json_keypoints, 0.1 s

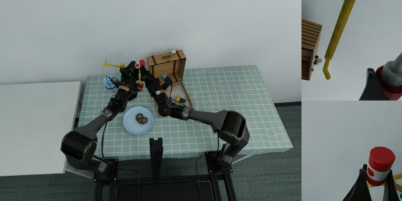R 369 55 344, 93 35 11, 24 -36 -90, 50. L 414 105 333, 92 -37 13, 1 36 93, 34. Camera -155 49 981, 50 -1 -87, -7 -100 -2
{"right": {"points": [257.4, 13.0, 331.4, 360.7, 67.8, 375.6, 377.4, 42.3, 312.9]}, "left": {"points": [303.4, 149.7, 317.6, 414.0, 114.8, 358.2, 413.3, 95.4, 308.3]}}

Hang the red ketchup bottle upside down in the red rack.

{"right": {"points": [274.3, 16.9, 333.0, 377.3, 72.7, 376.6, 394.2, 46.9, 314.3]}, "left": {"points": [303.4, 149.7, 317.7, 413.8, 108.7, 342.7, 413.6, 101.5, 324.1]}}
